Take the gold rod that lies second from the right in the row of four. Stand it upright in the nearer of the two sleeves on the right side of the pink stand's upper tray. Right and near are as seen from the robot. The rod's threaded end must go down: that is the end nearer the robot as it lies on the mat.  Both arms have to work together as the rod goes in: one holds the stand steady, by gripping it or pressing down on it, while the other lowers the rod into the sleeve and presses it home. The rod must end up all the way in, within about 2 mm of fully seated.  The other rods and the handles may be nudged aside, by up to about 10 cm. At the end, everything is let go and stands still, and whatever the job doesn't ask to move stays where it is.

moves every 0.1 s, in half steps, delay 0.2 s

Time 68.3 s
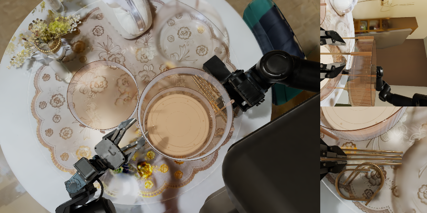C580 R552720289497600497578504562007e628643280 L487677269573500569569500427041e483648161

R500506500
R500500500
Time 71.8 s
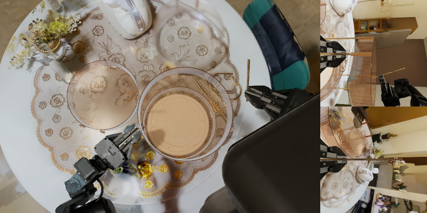C580 R550649283416530545548504588004e649586303 L487677269573500569569500427005e483648161

R482446462517482527496e523512472
R481458454515482525496
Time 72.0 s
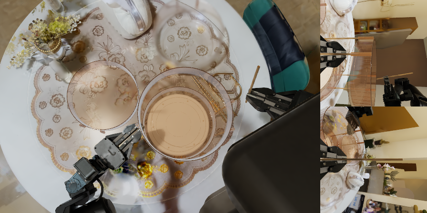C580 R548641280410519540541502591004e649586303 L487677269573500569569500427005e483648161

R486490460509490515496
R491510470502498507496e576542358
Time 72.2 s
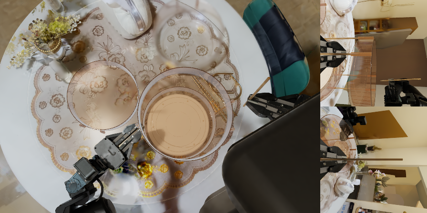C580 R546636275406507533533500594004e653588298 L487677269573500569569500427005e483648161

R498516483502504504496
R496512486
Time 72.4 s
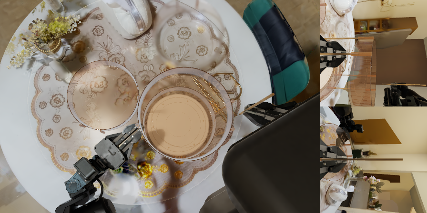C580 R545637270405504530530500595004e660592286 L487677269573500569569500427005e483648161

R496510489500502503496
R496508489500500503496
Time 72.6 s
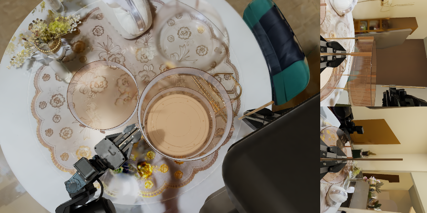C580 R544638268405503530530500595004e664595276 L487677269573500569569500427005e483648161

R498506490
R498506490500500503496
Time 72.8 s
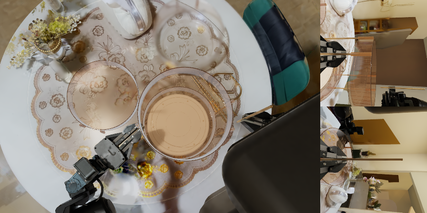C580 R544639267405502530530500595004e665597272 L487677269573500569569500427005e483648161

R496506489
R495506491502498501496
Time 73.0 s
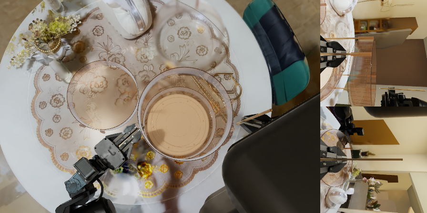C580 R544640265404501529529500596004e665598269 L487677269573500569569500427005e483648161

R497504495
hold
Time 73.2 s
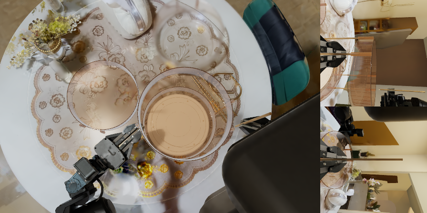C580 R543640264404501528528500596004e665599267 L487677269573500569569500427005e483648161

hold
hold
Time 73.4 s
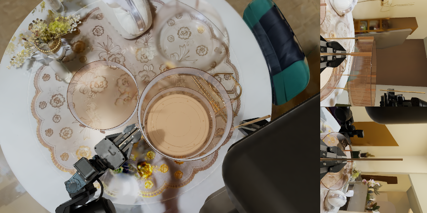C580 R543640264404501528528500596004e665599267 L487677269573500569569500427005e483648161

hold
R501506498
R501512498
R500510500
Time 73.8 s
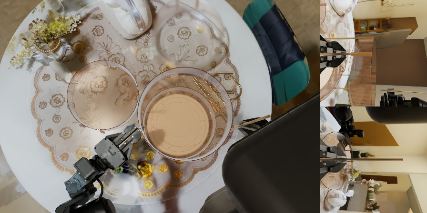C580 R543641264404501528528500596004e665600266 L487677269573500569569500427005e483648161

R500510500
R501512498
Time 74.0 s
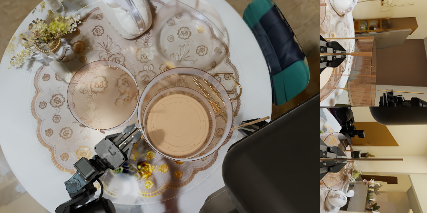C580 R543642264404501528528500596004e665600265 L487677269573500569569500427005e483648161

R501510498
R500504500
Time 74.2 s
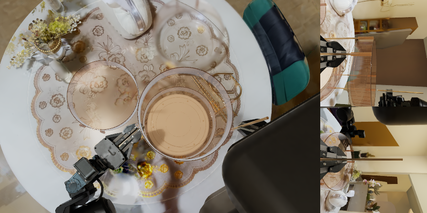C580 R543643264404501528528500596004e665601264 L487677269573500569569500427005e483648161

hold
hold
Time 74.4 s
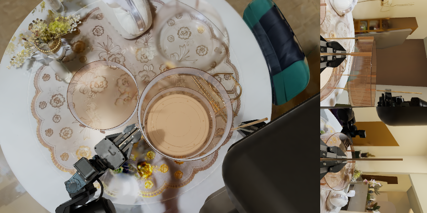C580 R543644263404501528528500596004e665601263 L487677269573500569569500427005e483648161

hold
R499504502
R499508502
R500512503
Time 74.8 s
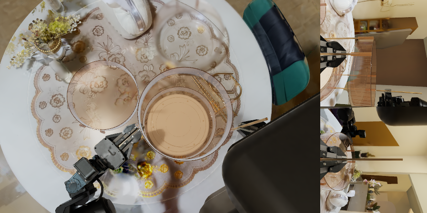C580 R543644263404501528528500596004e665602263 L487677269573500569569500427005e483648161

R502514501
R500510500
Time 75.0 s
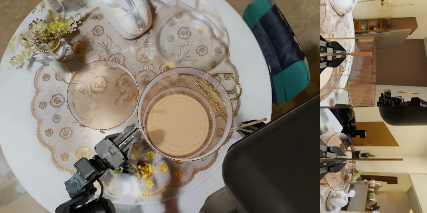C580 R543645264404501528528500596004e665603262 L487677269573500569569500427005e483648161

R499510502
R499512502
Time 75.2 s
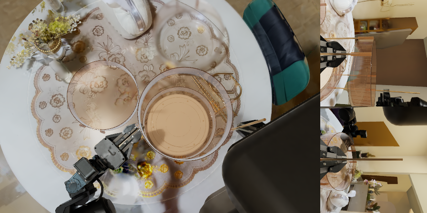C580 R543646263404501528528500596004e665603261 L487677269573500569569500427005e483648161

R500508503
R502508501
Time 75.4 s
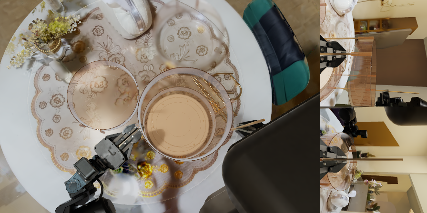C580 R543647263404501528528500596004e665604261 L487677269573500569569500427005e483648161

R500512500
R500512500
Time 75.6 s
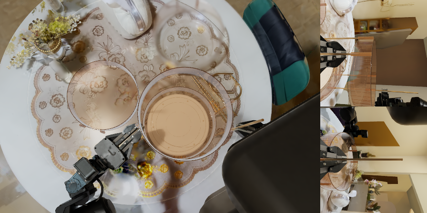C580 R543648264404500528528500596004e665605260 L487677269573500569569500427005e483648161

R499504502
hold
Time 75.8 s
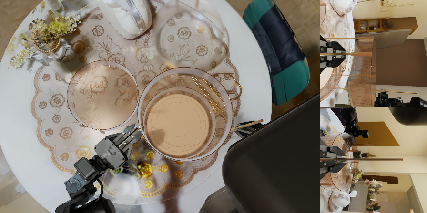C580 R543649263404501528528500596004e665605259 L487677269573500569569500427005e483648161

hold
hold
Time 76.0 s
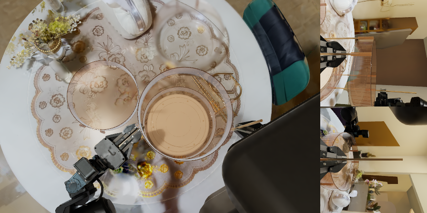C580 R543649264404501528528500596004e665606259 L487677269573500569569500427005e483648161

R502506501
R502512501
R503516500498502499496
R503516500
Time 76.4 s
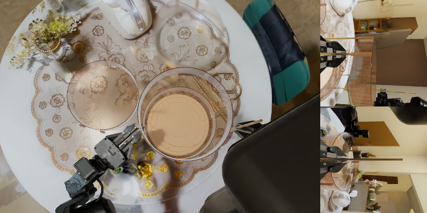C580 R543650264404500528528500596004e664606259 L487677269573500569569500427005e483648161

R501516498498500496496
R503522500
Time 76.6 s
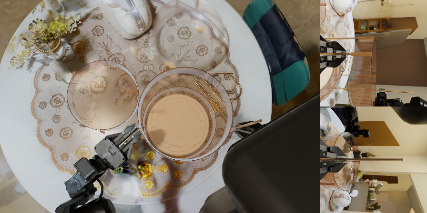C580 R543651264404500529529500596004e664607258 L487677269573500569569500427005e483648161

R504526498
R504530498499500494496
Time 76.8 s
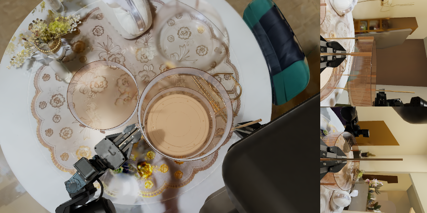C580 R543651264404500529529501596004e664607257 L487677269573500569569500427005e483648161

R504526498499500494496
R505530497499500492496
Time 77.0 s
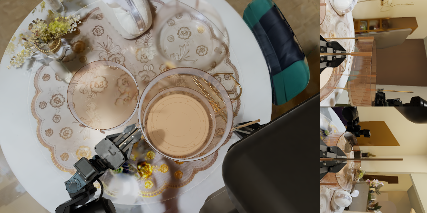C580 R543652264404500529529501596004e664608257 L487677269573500569569501427005e483648161

R507536498499500492496
R508540496499500489496
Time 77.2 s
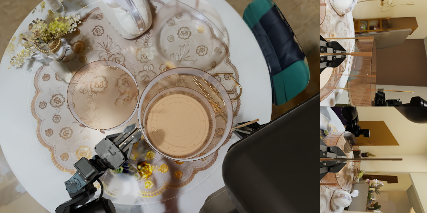C580 R543652264404500529529501596004e664608256 L487677269573500569569500427005e483648161

R500500500500500500496
hold
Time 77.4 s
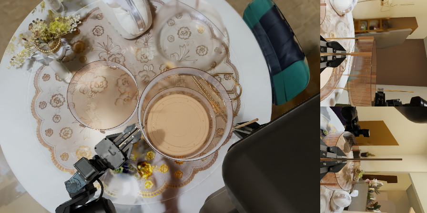C580 R543652264404499529529501596004e664609256 L487677269573500569569500427005e483648161

R500504500
R500504500
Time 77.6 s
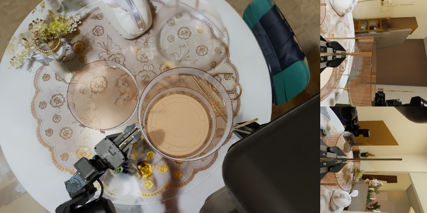C580 R543652264404499529529501596004e664609256 L487677269573500569569500427005e483648161

R501504498498500499516 L500500500500500500516
R501504498498500499516 L500500500500500500516
R501504498501500498513 L500500500500500500513
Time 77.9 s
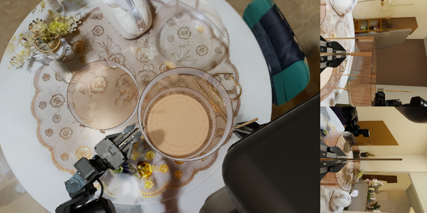C580 R543652264404499529529501596006e664609256 L487677269573500569569500427007e483648161

hold
hold
